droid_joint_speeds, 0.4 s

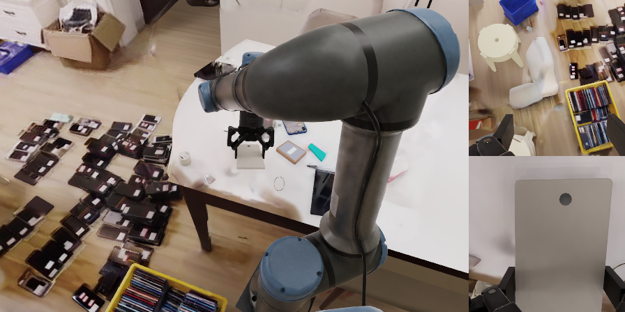R joints -128 -104 -115 -73 101 16, 263 -539 57, -18 37 -91, -84 -55 -6, 82. L joints -46 -53 -111 -85 71 41, 370 282 425, 47 0 -88, -3 -100 -2, 87. Camera -10 -6 818, 33 -53 -78, -85 -52 -1

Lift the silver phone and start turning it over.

[-0.12, -0.31, 0.50, -0.89, 0.33, -0.45, 0.52, 0.00, 0.00, 0.00, 0.00, 0.00, 0.00, 0.01]
